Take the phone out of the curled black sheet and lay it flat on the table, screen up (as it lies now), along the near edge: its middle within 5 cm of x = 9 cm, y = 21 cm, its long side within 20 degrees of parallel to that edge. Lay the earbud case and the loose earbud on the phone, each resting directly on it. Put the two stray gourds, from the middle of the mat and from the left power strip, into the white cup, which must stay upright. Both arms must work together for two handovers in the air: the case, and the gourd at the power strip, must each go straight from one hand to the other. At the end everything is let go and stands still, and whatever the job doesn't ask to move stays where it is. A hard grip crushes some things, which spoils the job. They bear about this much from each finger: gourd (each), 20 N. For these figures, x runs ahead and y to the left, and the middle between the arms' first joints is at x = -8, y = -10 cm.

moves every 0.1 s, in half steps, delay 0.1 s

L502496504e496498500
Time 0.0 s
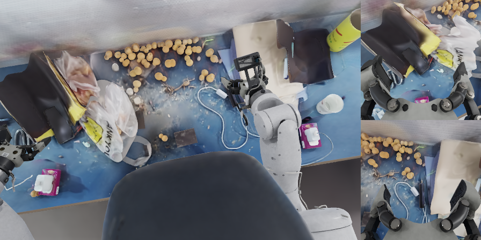C580 R550702332474562574594500533121e580699210 L391696278514554583599498485121e422685170

L509488513502502496500e484492499
L518474527503506492500e468484500
L527466536503508490500e452476502
L535460543501510486500e438466503
L546458547499512482500e428454505
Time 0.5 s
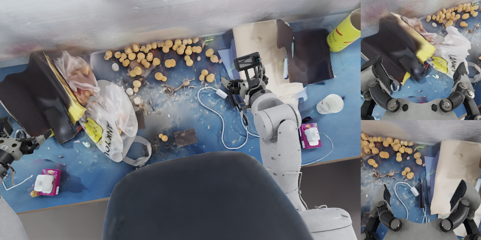C580 R550702332474562574594500533121e580699210 L396689285522551583598489481121e413679171

L550462546494510480500e420444508
L554470544488508479500e417432512
L553486538480506477500e415420517
L546502531472500478500e417408522
L536518523466494480500e422398528
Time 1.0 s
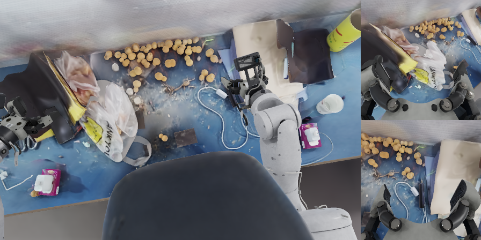C580 R550702332474562574594500533121e580699210 L410680297536555575591463482121e392659175

L521536512459488485500e430388531
L502554500453482492500e441382537
L479562488452476500500e453378540
L456568475450468506500e465376543
L435570461449462512500e479376546
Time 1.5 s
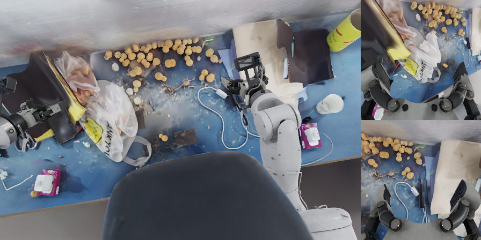C580 R550702332474562574594500533121e580699210 L407692298527577557589457516121e380633183

L416564446449460520500e492380547
L401552437454460526500e502390546
L389532432460460529500e511400541
L388516430464462531500e517408541
L394502430468464531500e521420537
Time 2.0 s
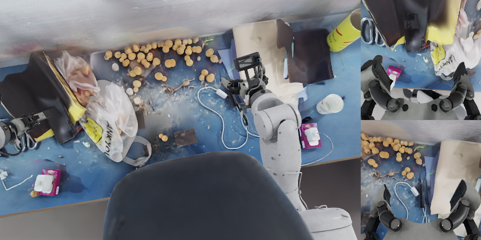C580 R550702332474562574594500533121e580699210 L382704284493596526579490560121e380607194

L405492435474468528500e523432532
L422486444480474524500e522446526
L441484458483482519500e517462519
L464488475491490511500e511480511
L485496489496496504500e504492504
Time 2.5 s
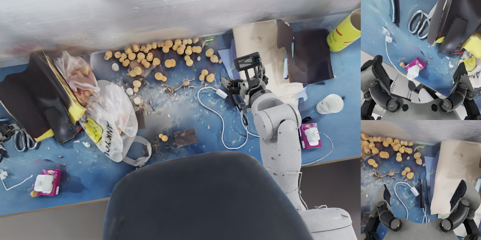C580 R550702332474562574594500533121e580699210 L365702273472596506565514575121e384594200

L496500496
hold
hold
hold
R481498489495500510460 L498510478504490496460
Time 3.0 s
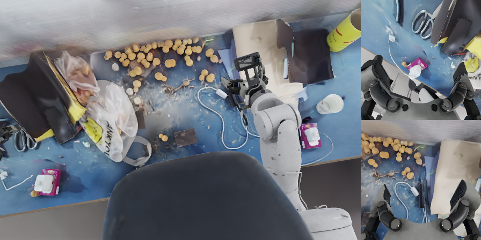C580 R550702332474562574594500533121e579699210 L364702272471596506564515575121e384594198

R462496477488500521460 L499518458507480491460
R450494472484500529460 L503528440507472485460
R446490470484500531479 L503526438509470485460
R446492470484500531491 L501528436509470485460
R445492468484500531500 L501528434509470485469
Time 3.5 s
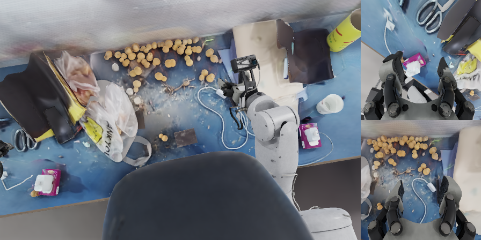C580 R539702325459563566591526531069e573699209 L364708260480598507546503589046e384594190

R445492468484500531500 L497526434509470487485
R445492466484500531500e485500489 L497526432507470487500
R445494466482500531500e493498488 L499528432507470485500
R447496466482500529500 L499528432507470485500
R445496466482500529500 L497528430507470487500
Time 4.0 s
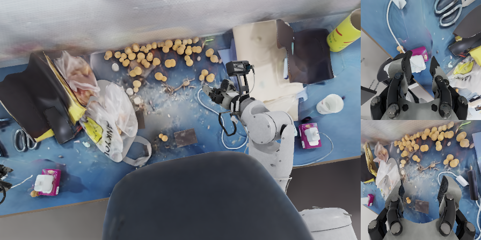C580 R524700316441558556579557524069e567699205 L362715243491599512518490598032e386591183

R443494466482498531500 L497526432507470487500
R447494468484498529500e491496481 L499528432507470485500
R452496472486500527500e500496480 L497530432507470487500
R473502482491500513500 L499540440507472487500
R491504493 L502552450505476490500
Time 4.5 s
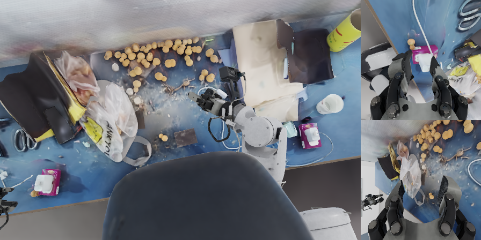C580 R513699310430551550565574517069e564698202 L361722229498598518493482598032e386592181

L506558473503484492500
Re524502502 L507554491502492496500
Re528502504 L506544502
L506526500500498498500
L504520502
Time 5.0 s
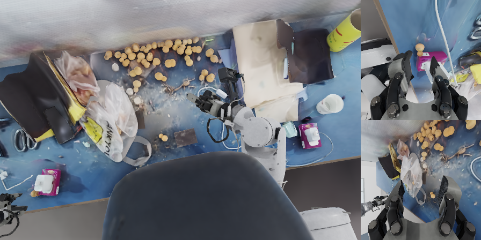C580 R513700310430551549565574517069e567699202 L362733226501598520485480597032e383600182

L502522504
Re526502504 L504522506
Re528502504 L502518506
L502516504
L502516504
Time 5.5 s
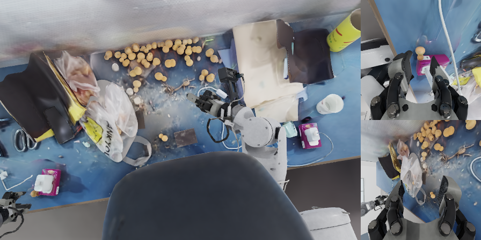C580 R513700310430551549565574517069e569699203 L362737227501598520485480597032e381604182

L502514504
L502514504
Re522500502 L502510502
Re520500502 L502506502
hold
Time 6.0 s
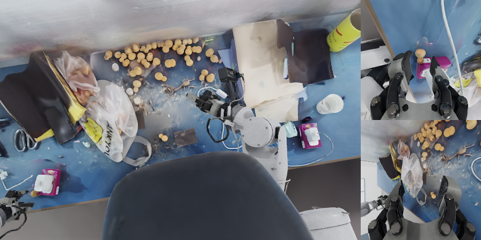C580 R513699310430551549565574517069e571699203 L363740228501598520485480597032e381607183

hold
hold
R500500500500500500495 L504510500500510500500
R500500500500500500495 L508516501500518500500
R500500500500500500494 L508524505500514500500
R500500500500500500494 L505530510500506500500
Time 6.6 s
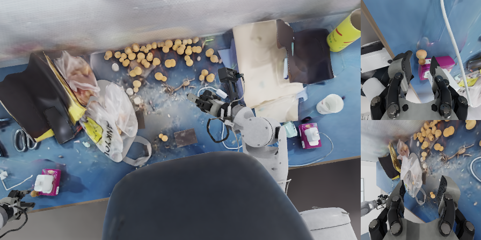C580 R513699310430551550565574517062e572699203 L364743228502598519494481598032e380609183

R500500500500500500494 L503526508
R500500500500500500494 L502520506
R500500500500500500494e514500501 L500516504
R500500500500500500494e516500503 L502514504
R502500500500500500494 L500506502500500500495
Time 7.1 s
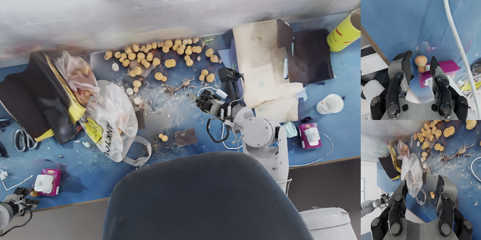C580 R513699310430551550565574517052e573699204 L364748230502598520494481598031e379614184

R500500500500500500494 L500502500500500500495
R500500500500500500494 L500500500500500500494
R500500500500500500494 L500500500500500500494
R500500500500500500494 L500500500500500500494
R500500500500500500494 L500500500500500500494
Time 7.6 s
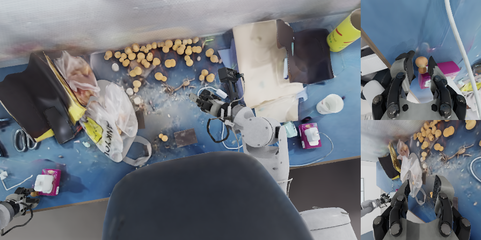C580 R513699310430551550565574517042e574699204 L364748230502598519494481598022e379612183

R500500500500500500494 L498476500500500500494
R500500500500500500494 L496454500500500500495
R500500500500500500494 L494434500502500500495
R500500500500500500494 L494428500502500500507
R500500500500500500494 L494432500
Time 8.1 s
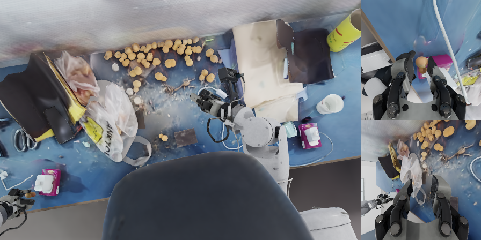C580 R513700310430551550565574517033e574699204 L364737229502598520494480598022e381604183

L494432502
L496428502
L492426503
L499428512
L504428522
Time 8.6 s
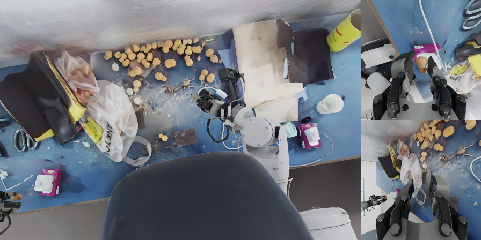C580 R513700310430551549565574517030e574699204 L362719229502598519494481598022e387591182

Re510500501 L506446524
Re512500501 L511460535
L520464549
L525468564
L525478564
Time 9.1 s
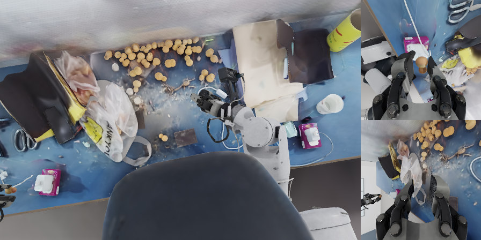C580 R513700310430551550565574517030e575699204 L366709239502598519494481598022e390585181

L529484566
L531486566
L531488568
L531488566
L533488566
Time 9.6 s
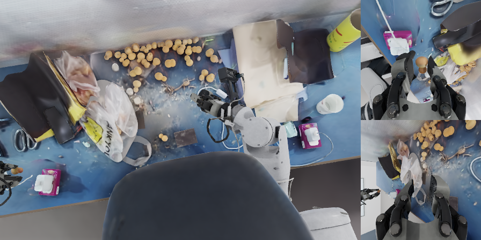C580 R513700310430551549565574517030e575699204 L372706254502598519494481598022e388588182

L531488566
L531488566
L529486564
L519490541
L517492535
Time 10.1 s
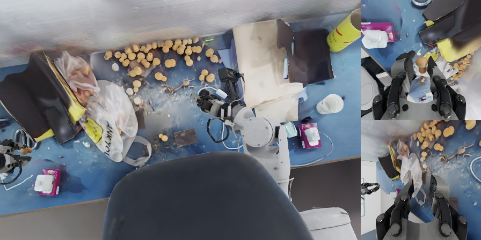C580 R513700310430551550565574517030e575699204 L379703269502598520494480598022e384596185

L515496533
L519494539
L514494527e495508516
L512494521e499498518
L505498516
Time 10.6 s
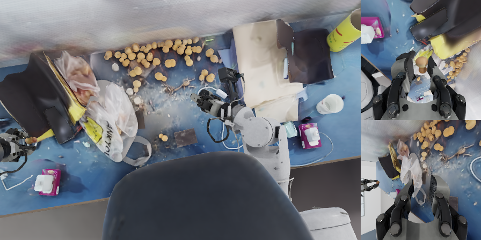C580 R513700310430551550565574517030e575699204 L382701276502598520494480598022e382600187

L505498516
L509498513
L507498514e504486520
L507498514e506480526
L505498510
